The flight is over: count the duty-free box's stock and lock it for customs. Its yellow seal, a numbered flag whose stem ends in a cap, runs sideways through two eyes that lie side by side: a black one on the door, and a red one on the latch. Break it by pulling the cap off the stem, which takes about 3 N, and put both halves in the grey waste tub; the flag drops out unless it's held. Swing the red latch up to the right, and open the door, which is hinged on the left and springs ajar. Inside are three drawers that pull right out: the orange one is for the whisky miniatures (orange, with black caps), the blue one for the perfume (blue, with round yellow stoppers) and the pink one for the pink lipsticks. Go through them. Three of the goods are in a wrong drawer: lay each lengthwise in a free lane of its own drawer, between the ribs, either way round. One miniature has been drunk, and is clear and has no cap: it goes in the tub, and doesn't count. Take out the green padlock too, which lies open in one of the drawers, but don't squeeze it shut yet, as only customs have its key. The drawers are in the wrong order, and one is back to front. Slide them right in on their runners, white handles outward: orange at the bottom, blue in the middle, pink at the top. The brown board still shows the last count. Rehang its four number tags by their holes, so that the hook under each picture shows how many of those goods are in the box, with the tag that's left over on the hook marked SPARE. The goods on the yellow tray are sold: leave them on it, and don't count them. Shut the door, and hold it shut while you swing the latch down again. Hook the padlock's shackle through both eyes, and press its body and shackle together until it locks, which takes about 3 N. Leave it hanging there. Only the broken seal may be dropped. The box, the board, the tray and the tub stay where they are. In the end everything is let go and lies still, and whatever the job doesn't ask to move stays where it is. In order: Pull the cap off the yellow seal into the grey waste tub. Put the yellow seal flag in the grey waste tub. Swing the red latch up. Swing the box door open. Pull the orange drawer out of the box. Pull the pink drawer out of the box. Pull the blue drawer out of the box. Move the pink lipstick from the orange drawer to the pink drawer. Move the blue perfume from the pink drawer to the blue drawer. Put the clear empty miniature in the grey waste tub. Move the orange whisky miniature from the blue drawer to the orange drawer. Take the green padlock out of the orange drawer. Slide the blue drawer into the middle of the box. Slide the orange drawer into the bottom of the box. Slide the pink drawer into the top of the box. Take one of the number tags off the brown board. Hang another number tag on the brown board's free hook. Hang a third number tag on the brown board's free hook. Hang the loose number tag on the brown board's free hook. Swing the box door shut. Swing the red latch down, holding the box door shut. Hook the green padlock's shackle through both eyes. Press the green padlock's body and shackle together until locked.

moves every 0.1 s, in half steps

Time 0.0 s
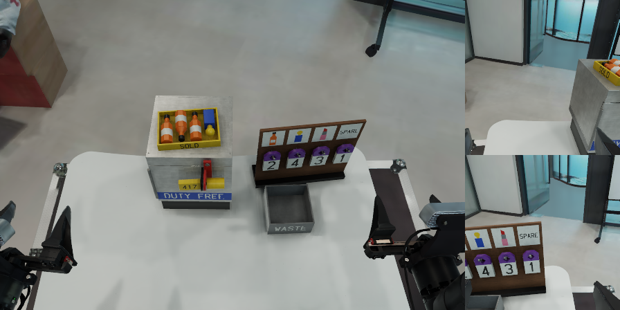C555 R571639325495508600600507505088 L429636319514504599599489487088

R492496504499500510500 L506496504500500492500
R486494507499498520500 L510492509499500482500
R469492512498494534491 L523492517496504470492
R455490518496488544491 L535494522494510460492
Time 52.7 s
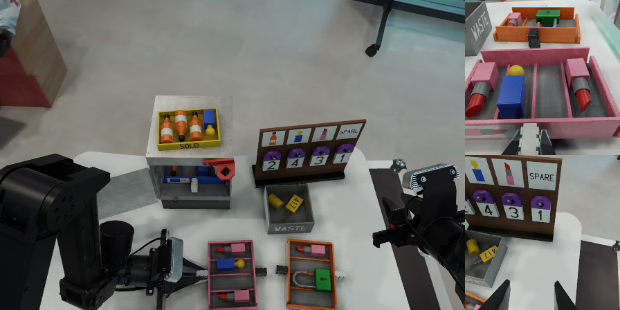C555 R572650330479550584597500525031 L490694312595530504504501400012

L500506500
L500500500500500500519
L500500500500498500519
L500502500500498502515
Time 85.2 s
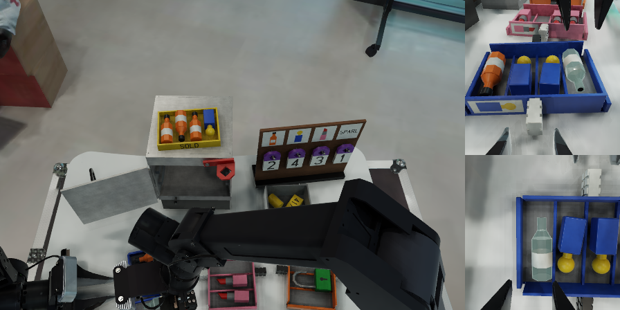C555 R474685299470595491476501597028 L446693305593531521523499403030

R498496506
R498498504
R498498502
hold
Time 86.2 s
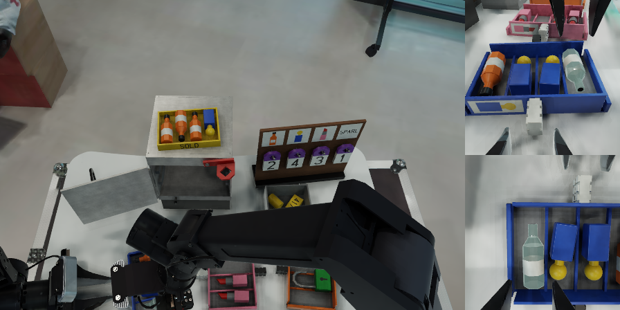C555 R471687300468595494477498597028 L446693305593531521523499403030

R484548501500496500500
R488544497498496498500
R492540494
R496526494
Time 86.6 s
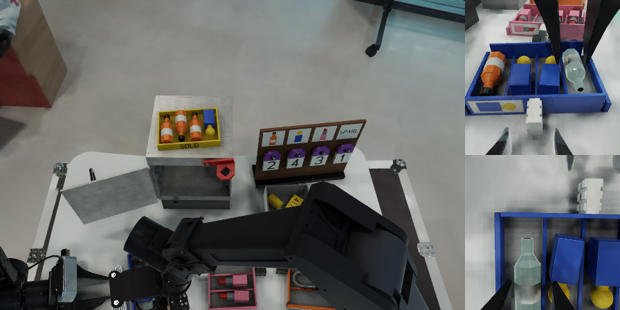C555 R469693300468595494476498597028 L446693305593531521523499403030

R500518494
R506518494496498496500
R508518494496498494500
R508518494496498494472
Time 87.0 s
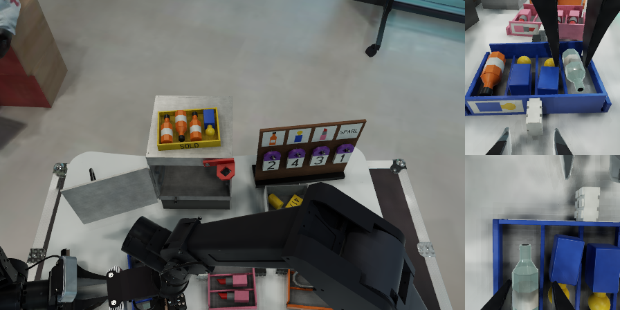C555 R468693300467594493475498597022 L446693305593531521523499403030

R510518495496498496472
R512516497498500494486
R512518499500500494489
R512518499500500494489
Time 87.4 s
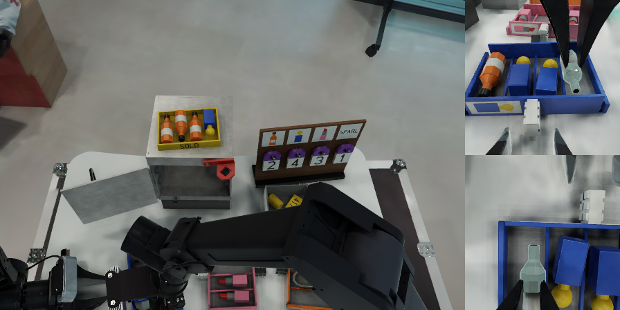C555 R468693300467594492475499597012 L446693305593531521523499403030

R512518499500500494489
R512518499500500494490
R512518499500500494490
R512518499500500494490
R512518499500500494490
R512518499500500494490
R512518499500500494490
R514518499500500494490
R514518499500500494490
R512518499500500494490
R512520499500500494490
R514520499500500494491
R514520499500500494491
R514520499500500492491
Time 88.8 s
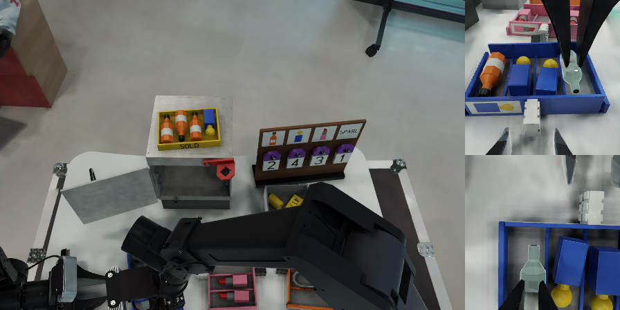C555 R467693300466594493475499597010 L446693305593531521523499403030

R514520499500500492519
R514520499500500492519
R514518499500500492514
R504502498
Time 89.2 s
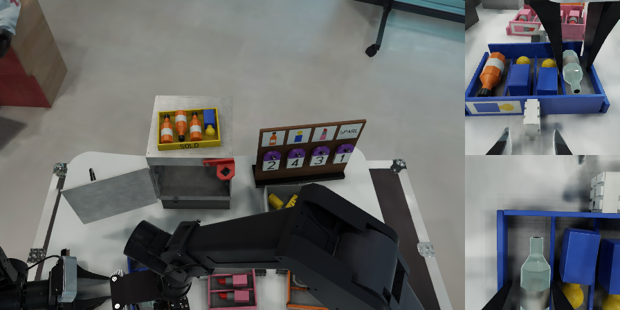C555 R470696300470595493475500597028 L446693305593531521523499403030

R498496500
R498496500
R498496500
R504484500
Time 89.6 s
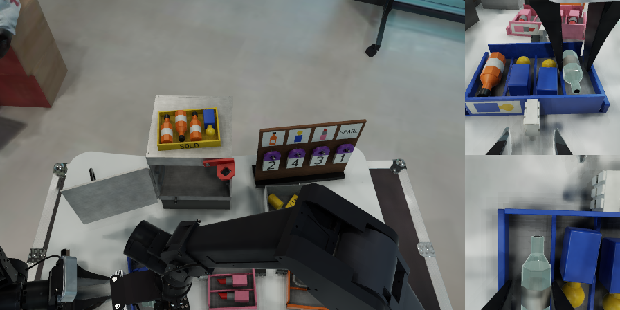C555 R470696299471595492475500597028 L446693305593531521523499403030

R512472499498500500500
R516456501
R516448505
R510452505
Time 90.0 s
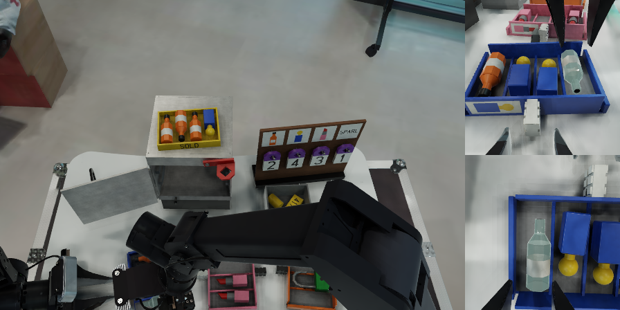C555 R473689300472596492475500597028 L446693305593531521523499403030

R506460504500500504500
R500474502
R498486502
R498496500
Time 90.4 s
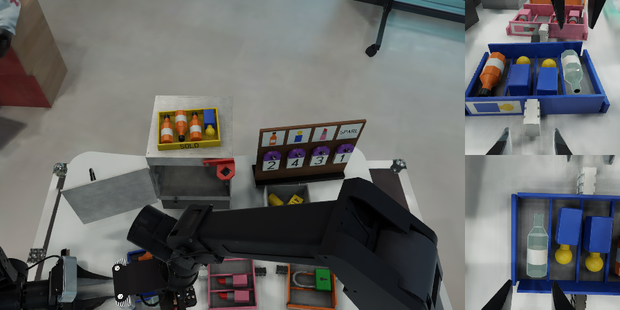C555 R473685300471595493475500597028 L446693305593531521523499403030

R498496500
R496496500
R496496500
R496496500
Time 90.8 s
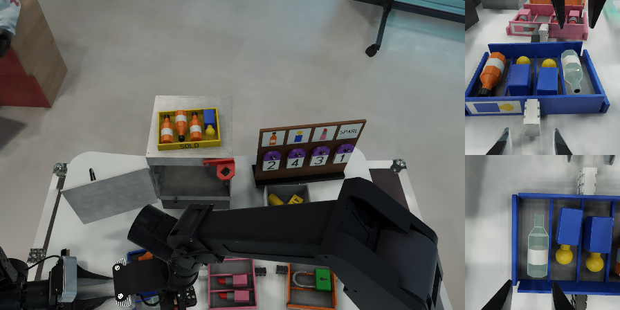C555 R473685300471595492475500597028 L446693305593531521523499403030

R498496500
hold
hold
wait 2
R492514502502504500500
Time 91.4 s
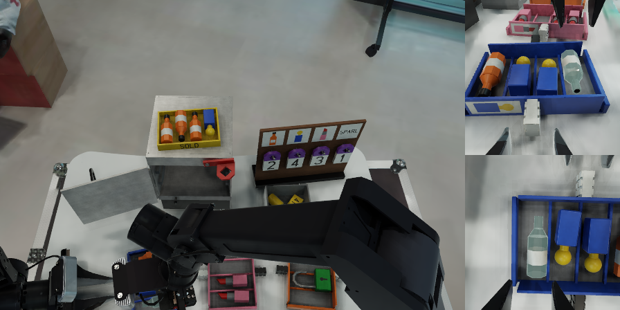C555 R473684300470595492475500597028 L446693305593531521523499403030

R482528505502506502500
R478542503502506502500
R480550501502506500500
R486544499502504498500
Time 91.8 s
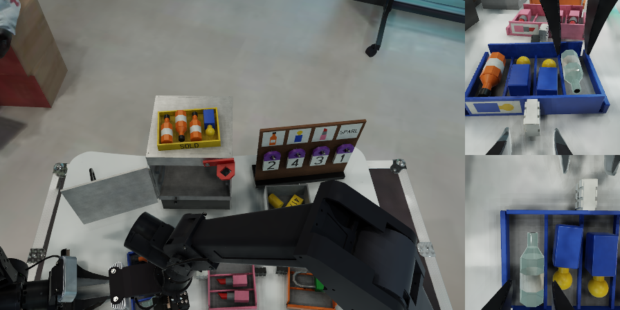C555 R470692300468594493478499597028 L446693305593531521523499403030

R492540498500502496500
R496524500
R498512502
R498504502
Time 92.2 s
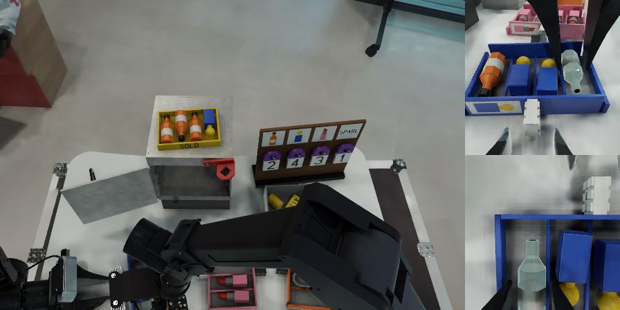C555 R469695300469595493478500597028 L446693305593531521523499403030

R500504502
R500506502502502498473
R500506502502502498472
R500504500502500498482
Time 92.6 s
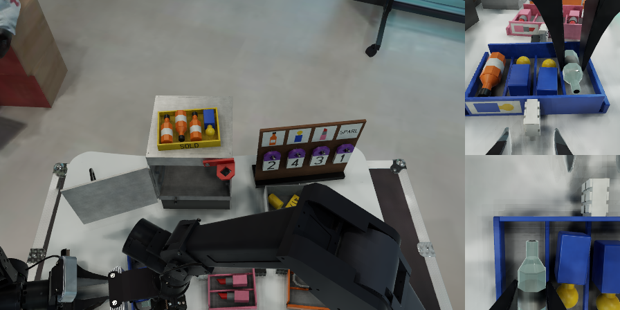C555 R469695300469595493478500598020 L446693305593531521523499403030

R502504500502500498482
R502504500500500498482
R502504502
R504504500
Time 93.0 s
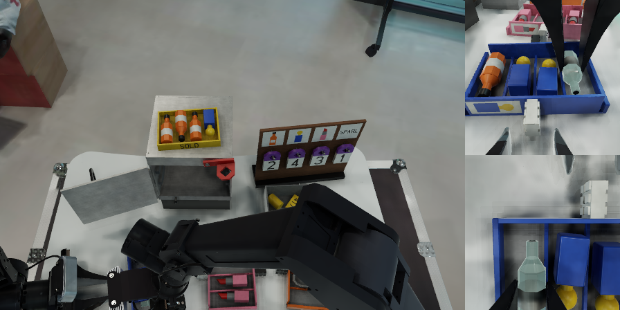C555 R468695300469595494478499598020 L446693305593531521523499403030

R504504500
R504502500
R504502500
R504502500
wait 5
R506488498
R510472497498500496490
R508456498500502496490
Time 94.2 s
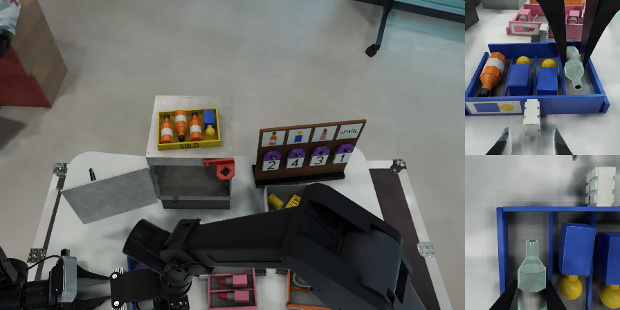C555 R471694300473596493478501598020 L446693305593531521523499403030

R496442504
R497444516504512506490
R509458523506522506490
R542470536506542502490
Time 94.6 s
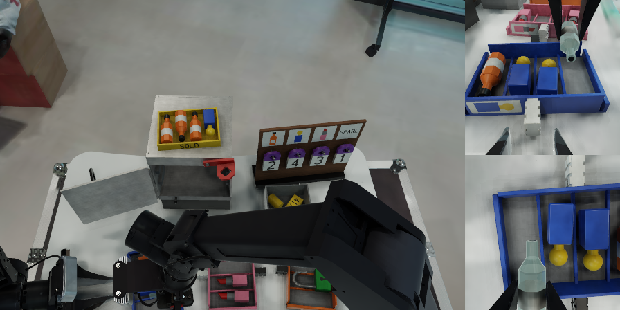C555 R475688302474596499488498599020 L446693305593531521523499403030

R562474547508556502490
R577472552510564503490
R581472554510568505490
R585468551510568509490
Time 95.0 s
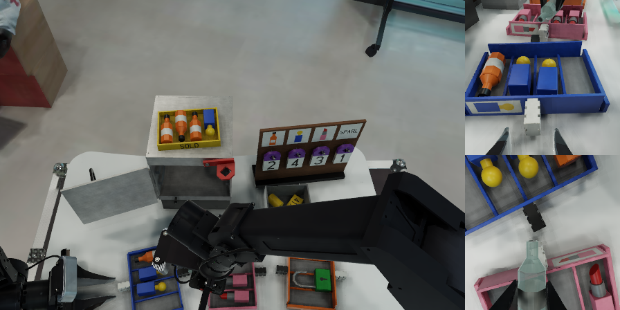C555 R493686311479597514528492596020 L446693305593531521523499403030

R585468549511566513490
R585466549513566515490
R585464549515566517490
R581468560517570519490
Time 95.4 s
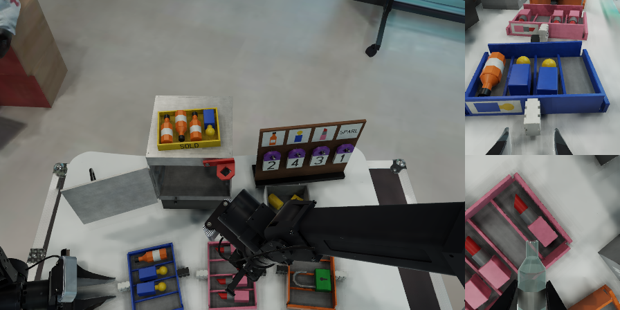C555 R513682319484594529566488575020 L446693305593531521523499403030

R578472572517572521490
R567478586515576523490
R559484595513578525490
R547488595513572525490
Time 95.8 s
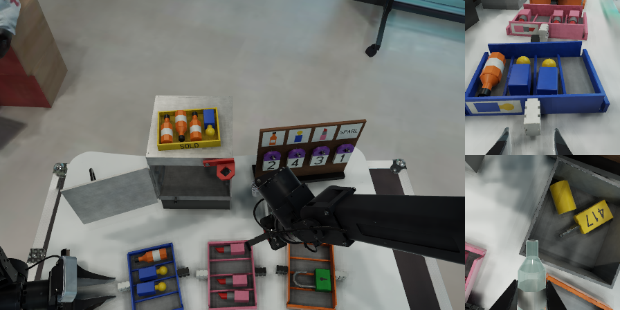C555 R529681334493591542594492534020 L446693305593531521523499403030

R539490590511566523490
R522490569509548517490
R511490549507532512490
R500490528506516508490
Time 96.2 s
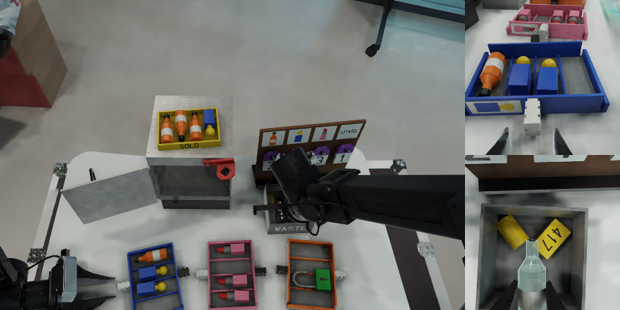C555 R534682343499589545600498506020 L446693305593531521523499403030

R495488518506506506490
R491486514506502504490
R489486513506500504490
R491486514506500504490
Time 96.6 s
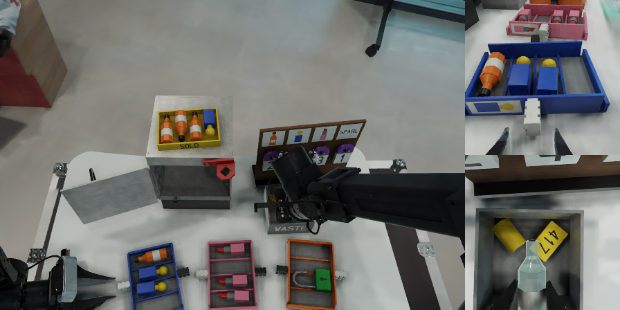C555 R535682344500589545600498504020 L446693305593531521523499403030

R491486514506500504490
R493490510
R496492506
R496494504
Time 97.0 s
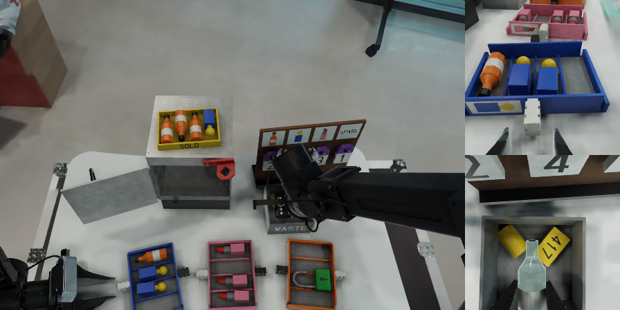C555 R534681345499588547600499504020 L446693305593531521523499403030

R498496502
hold
hold
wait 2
R498510502502500502490
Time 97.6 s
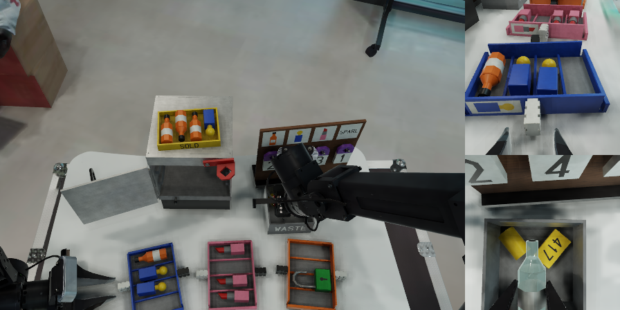C555 R534680346498588547600500504020 L446693305593531521523499403030

R496520506
R498530504
R502538500
R502538500
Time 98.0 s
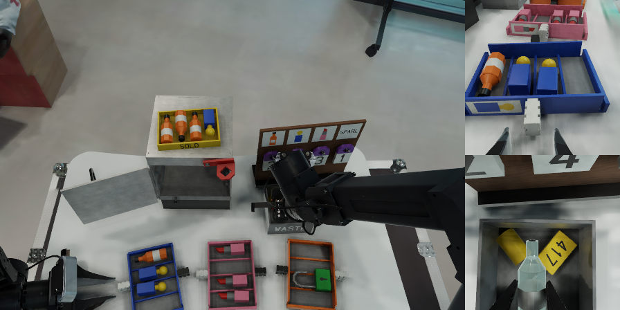C555 R533686346497588548600501504020 L446693305593531521523499403030

R500534500
R502532498
R504532494496500498490
R502522494
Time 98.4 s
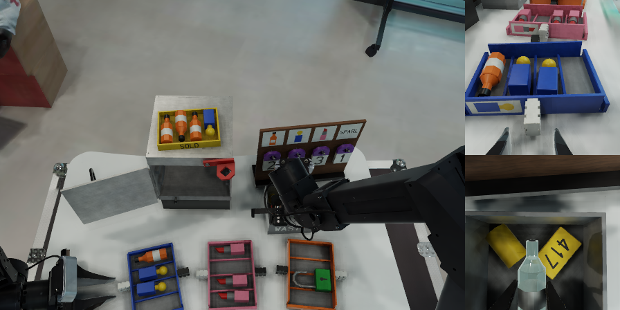C555 R534691346498588547600500504020 L446693305593531521523499403030

R502510496
R502504500500500500514
R502504500500500500510
R502504498500500500507
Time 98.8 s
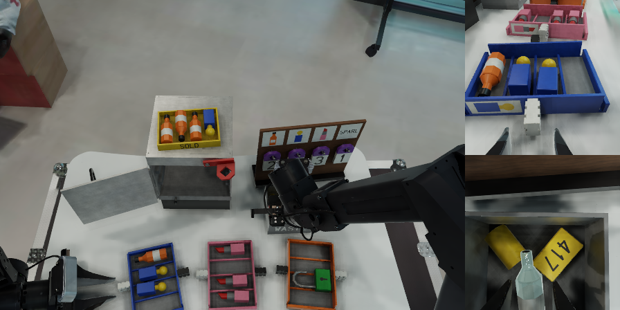C555 R534691346498588548600500504029 L446693305593531521523499403030

R502506496
R502504496
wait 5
R502486496496500498500
R504472492
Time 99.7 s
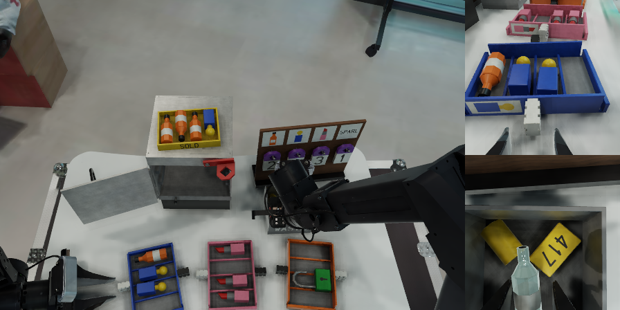C555 R534691345499589546600499504029 L446693305593531521523499403030

R502456492496498498500
R500450496
R487450485500488496500
R474452471500478494500
